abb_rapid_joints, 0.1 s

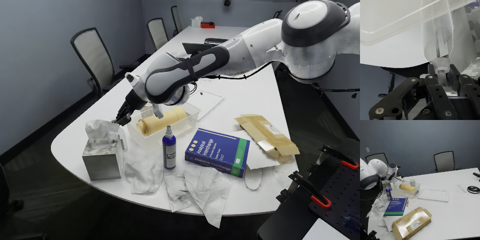R joints -7 85 47 -62 -24 161 -51, 780 374 146, 31 59 -74, -88 47 0, 25. Camera 133 578 614, 63 -52 -57, -62 -78 2
MoveAbsJ [-6.9,84.9,46.6,-61.8,-24.0,161.5,-50.8], vmax, fine, tool0;
g_MoveTo 25.0;

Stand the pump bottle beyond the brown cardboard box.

MoveAbsJ [-10.5,74.7,47.0,-71.6,-23.6,161.1,-46.2], vmax, fine, tool0;
g_MoveTo 0.1;
